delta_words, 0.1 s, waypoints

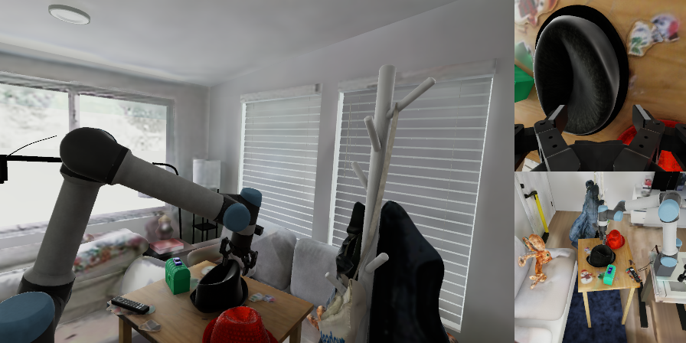R -60 451 961, -17 97 17, 89 23 -40, 74. Camera 608, 0 10 100, 100 -5 0

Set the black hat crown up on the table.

R right 5 up 65 near 5 cw 1 close 1
